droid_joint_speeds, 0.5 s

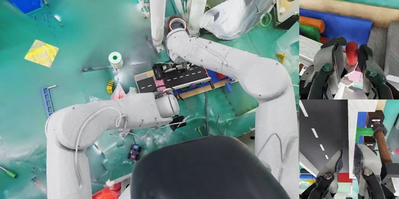R joints 16 -73 -43 -64 -11 -47 51, 507 -200 121, 0 -12 -99, 100 8 -1, 17. L joints -17 -97 37 -88 78 -35 -18, 379 -107 116, 29 -24 -93, -6 96 -26, 16. Camera 193 25 1044, 21 -5 -98, -25 -97 0

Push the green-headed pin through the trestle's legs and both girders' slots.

[0.00, 0.00, 0.00, 0.00, 0.00, 0.00, 0.00, 0.87, 0.00, 0.00, 0.00, 0.00, 0.01, 0.00, -0.01, 0.76]
